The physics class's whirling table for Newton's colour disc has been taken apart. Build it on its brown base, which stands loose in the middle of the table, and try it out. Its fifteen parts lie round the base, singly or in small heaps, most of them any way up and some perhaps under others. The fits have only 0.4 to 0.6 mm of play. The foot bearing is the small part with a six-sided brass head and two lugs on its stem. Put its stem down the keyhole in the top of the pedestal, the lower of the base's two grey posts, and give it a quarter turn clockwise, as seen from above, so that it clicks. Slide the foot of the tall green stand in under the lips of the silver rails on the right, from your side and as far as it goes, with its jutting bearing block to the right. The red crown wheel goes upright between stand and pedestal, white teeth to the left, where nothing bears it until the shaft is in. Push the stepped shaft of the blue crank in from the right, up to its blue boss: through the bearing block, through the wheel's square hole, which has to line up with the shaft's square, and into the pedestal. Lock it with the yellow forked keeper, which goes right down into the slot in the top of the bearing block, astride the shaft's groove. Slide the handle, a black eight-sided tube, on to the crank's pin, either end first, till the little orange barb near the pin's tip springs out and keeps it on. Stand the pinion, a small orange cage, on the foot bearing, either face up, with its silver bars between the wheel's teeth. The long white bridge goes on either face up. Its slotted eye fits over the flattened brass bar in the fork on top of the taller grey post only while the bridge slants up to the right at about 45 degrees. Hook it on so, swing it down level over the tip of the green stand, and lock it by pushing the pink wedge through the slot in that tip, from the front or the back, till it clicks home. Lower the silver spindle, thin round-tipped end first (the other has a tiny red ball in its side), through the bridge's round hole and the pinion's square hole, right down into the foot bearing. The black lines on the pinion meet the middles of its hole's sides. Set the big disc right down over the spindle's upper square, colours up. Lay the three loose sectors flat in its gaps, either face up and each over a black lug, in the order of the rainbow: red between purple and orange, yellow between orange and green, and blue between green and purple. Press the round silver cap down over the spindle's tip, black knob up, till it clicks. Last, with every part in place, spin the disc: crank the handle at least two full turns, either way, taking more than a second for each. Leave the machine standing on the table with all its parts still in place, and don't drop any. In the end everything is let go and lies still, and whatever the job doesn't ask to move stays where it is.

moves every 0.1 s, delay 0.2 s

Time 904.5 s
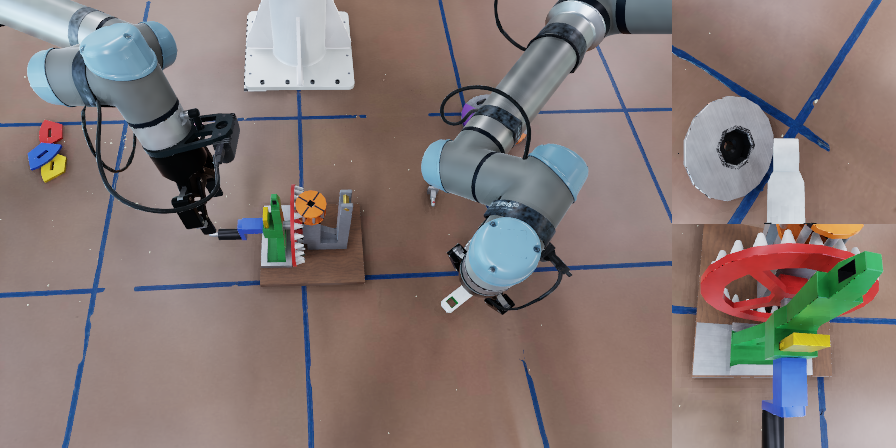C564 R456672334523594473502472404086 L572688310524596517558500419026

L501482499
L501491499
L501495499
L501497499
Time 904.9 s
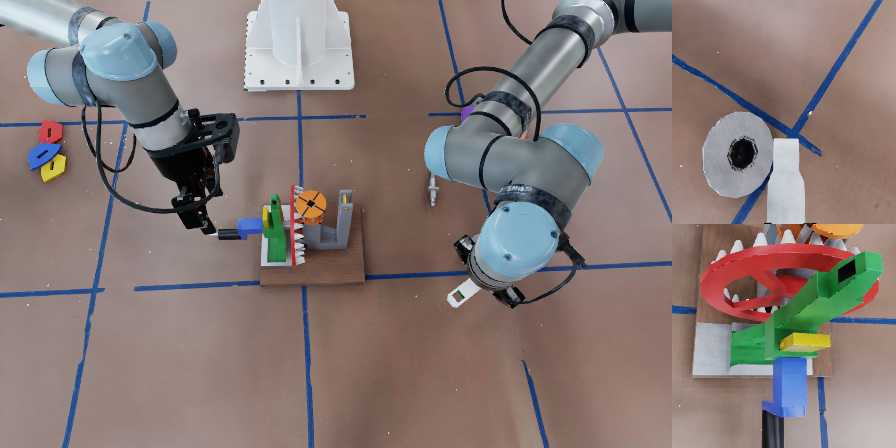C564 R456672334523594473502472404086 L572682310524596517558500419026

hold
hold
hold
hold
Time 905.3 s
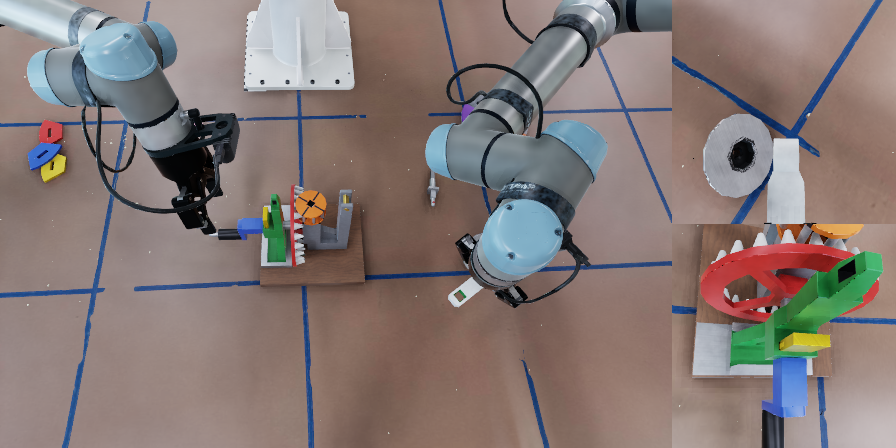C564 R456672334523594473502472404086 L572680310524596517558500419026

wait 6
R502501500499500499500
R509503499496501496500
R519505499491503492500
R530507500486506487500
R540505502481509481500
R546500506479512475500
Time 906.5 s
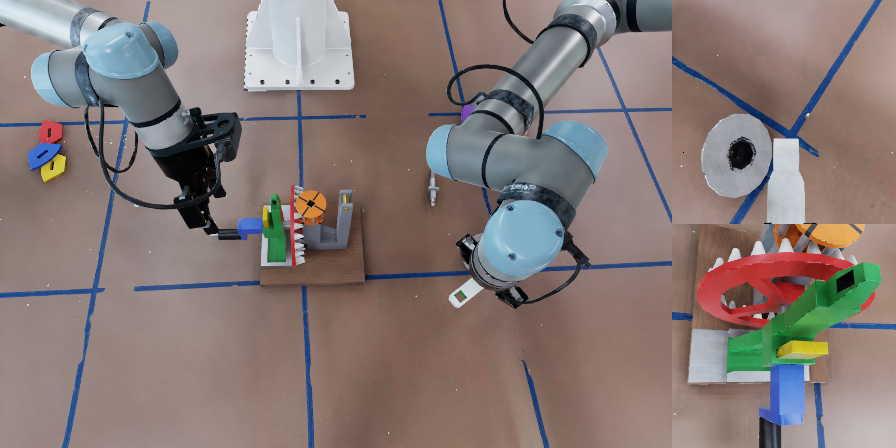C564 R459672334527591469499468405086 L572681310524596517559500419026

R548494512478515470500
R544487518480517466500
R537481522482518464500
R528479524486517464500
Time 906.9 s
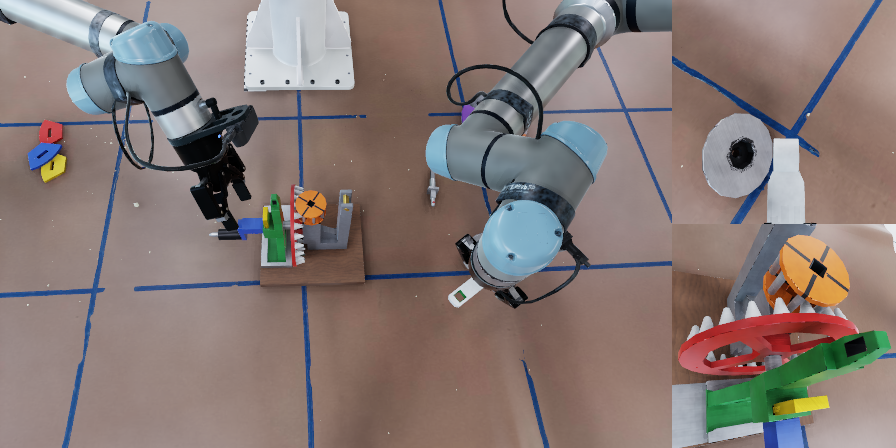C564 R470672335540577450482453414086 L572681310524596517558500419026

R519479523489515468500
R511483519493512475500
R505489514496508483500
R502494508498505490500
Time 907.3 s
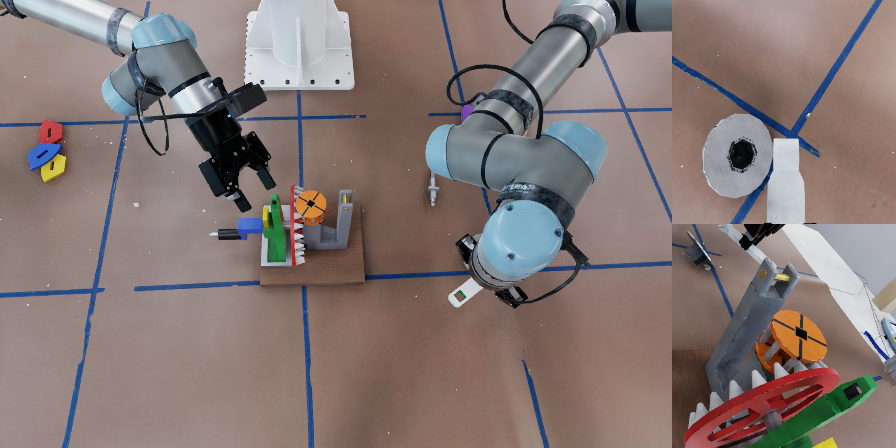C564 R477667340552556436457452423086 L572681310524596517559500419026

R500498505499503495500
R500500502499501497500
hold
hold
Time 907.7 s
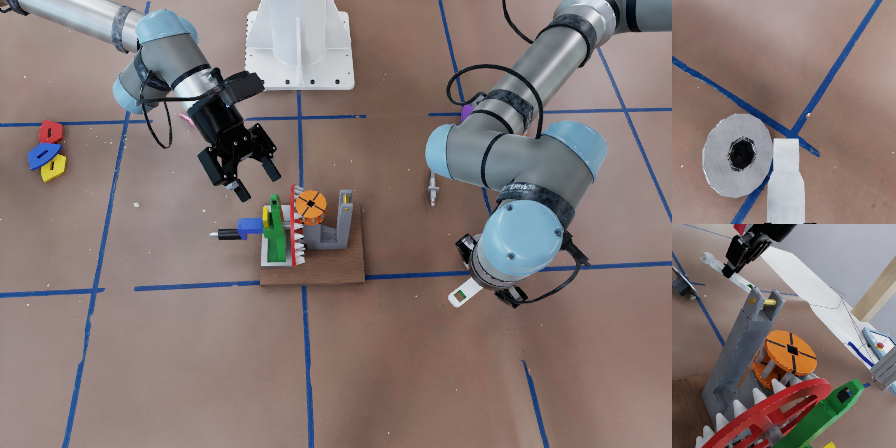C564 R477665342554551433450455426086 L572681310524596517559500419026

hold
hold
hold
hold
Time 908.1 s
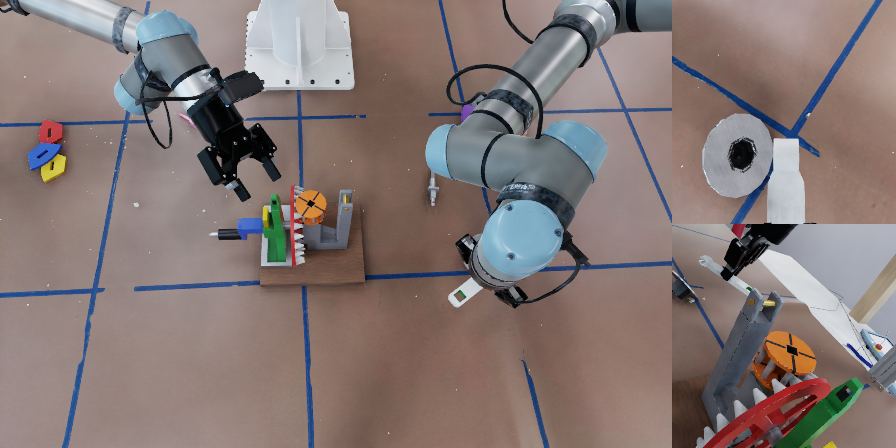C564 R477665342554550432449455426086 L572681310524596517559500419026

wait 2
L474491497498503505490
L407463494492512517490
L325421501486523533490
L335425503487521531490
L371438506490517525490
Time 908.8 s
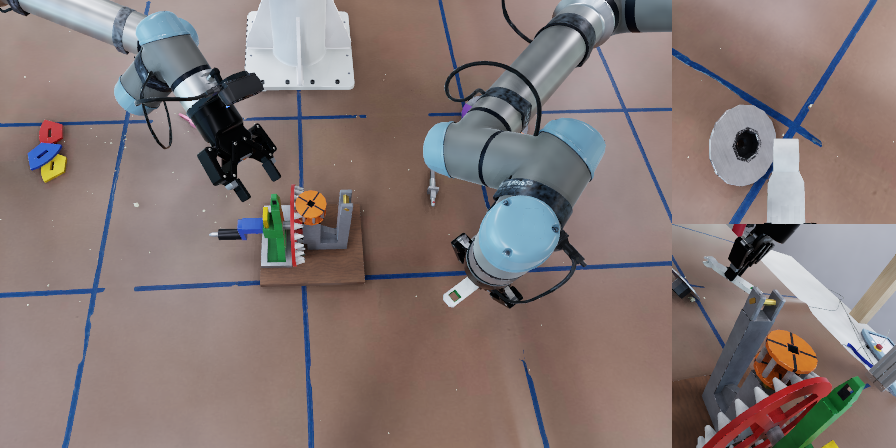C564 R477666343554550433450455426086 L554674308513599510552501414026

L344410524489522532490
L382429522492517524490
L407443519494513519490
L388421534493518524490
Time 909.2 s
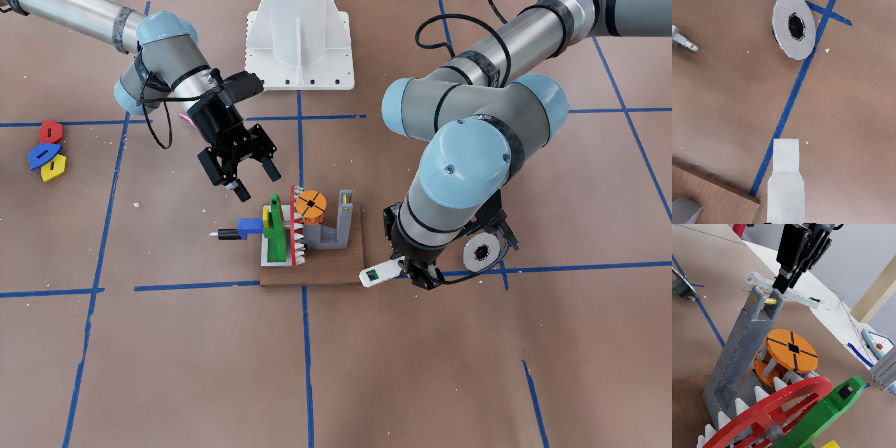C564 R477666343554550433450455426086 L520656311490600500536504407026

L415438528495514519490
L413432533494515520490
L438450525496511514490
L459466518497507509490
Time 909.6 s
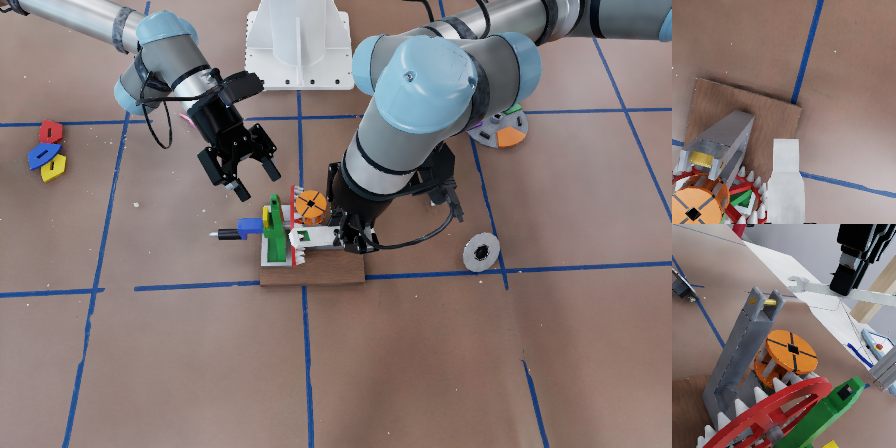C564 R477666343554550433450455426086 L500642316476597497526504403026

L476480511498504505490
L487490506499502503490
L493495504
L496497502
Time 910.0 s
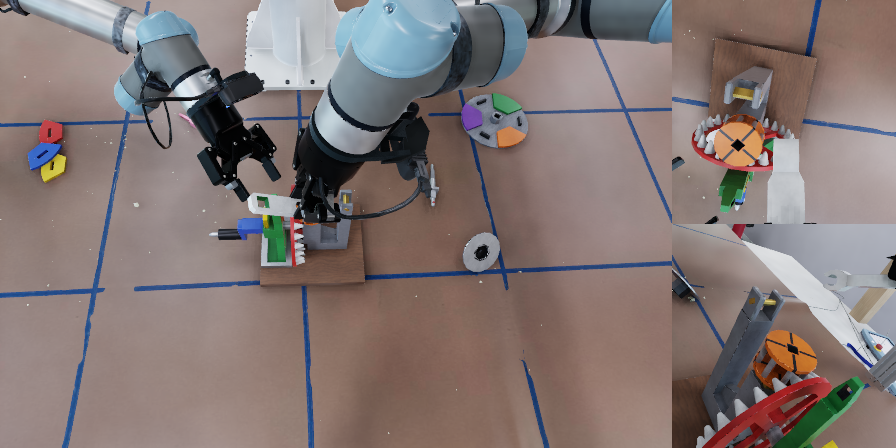C564 R477666342554550433450455426086 L491634320469595497520503402026

L497498502
hold
hold
hold
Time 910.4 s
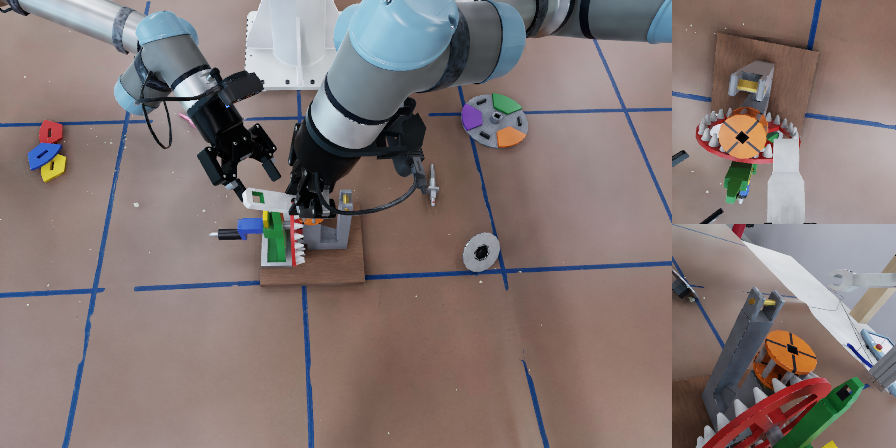C564 R477666342554550432450455426086 L490633321468595497519503402026

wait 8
L502503502500501501490
L503508510499505505490
L506514522497509511490
L509517534496513515490
L511517542495514517490
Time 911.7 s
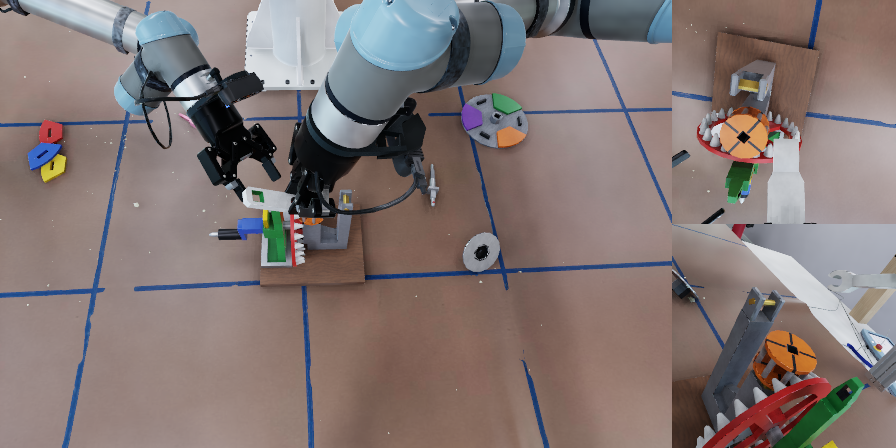C564 R477666342554550432450455426086 L490635323464593497516503401026

L511513539496513515490
L509508530497509511490
L506505520498506507490
L503502511499503504490
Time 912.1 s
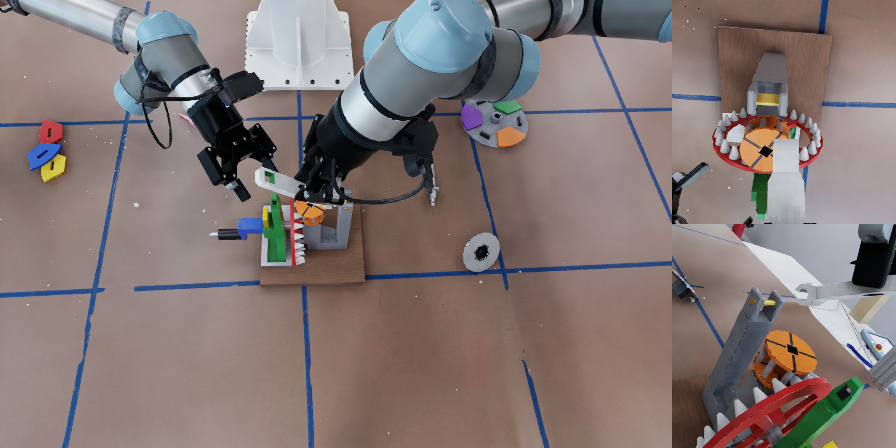C564 R477666342554550432450455426086 L493638331453588498506501400026

L502501506
L501500503
L500500502
hold
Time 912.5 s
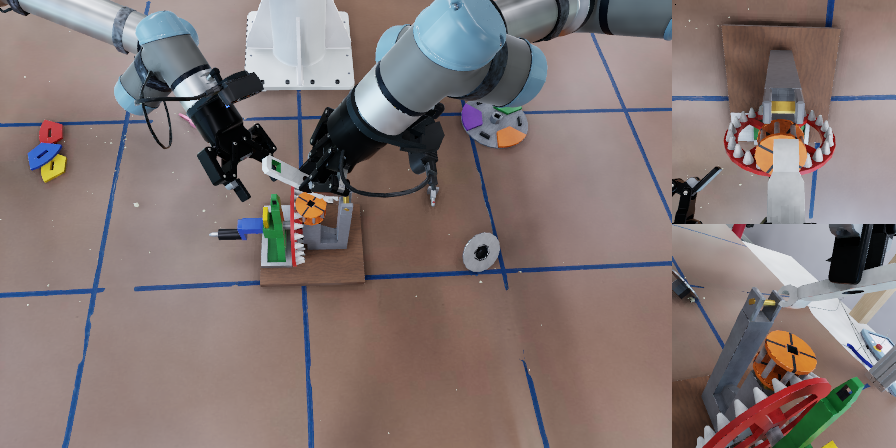C564 R477666342554550432450455426086 L493639333451587498504500400026

hold
hold
hold
hold
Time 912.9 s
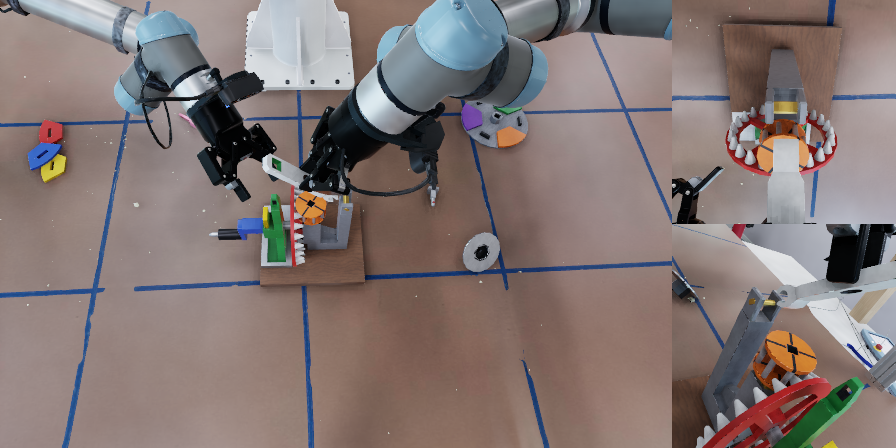C564 R477666342554550432450455426086 L493639334450587498503500400026

hold
L500500500
L502501500
L503503500
L504504500
L506505500
L505505500
L505505500
L504504500
L504504500
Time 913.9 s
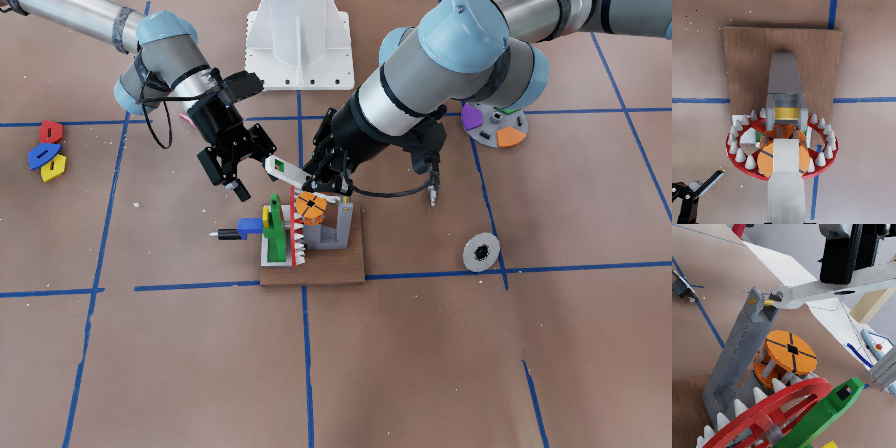C564 R477666342554550432450455426086 L495640334450587498504500400026

L504504500
L504504500
L504504500
L503503500
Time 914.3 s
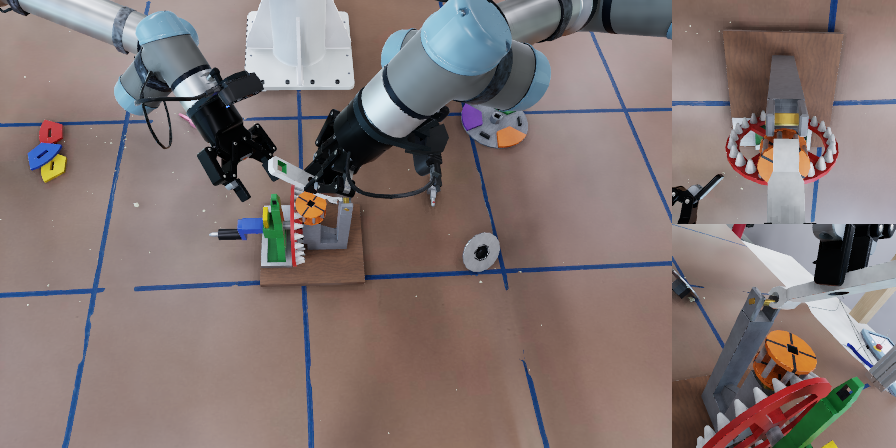C564 R477666342554550432450455426086 L495641334450587498504500400026

L503503500
L503503500
L504504500
L504504500
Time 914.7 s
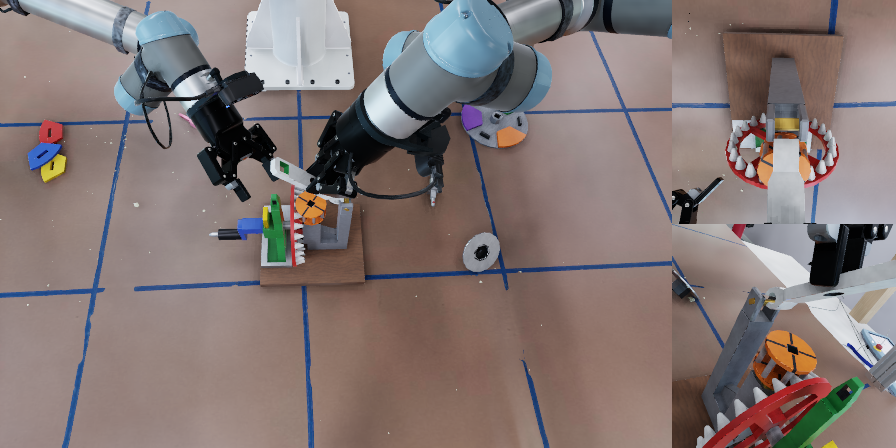C564 R477666342554550432450455426086 L496641334450587498504500400026

L504504500
L504504500
L504504499
L504504500
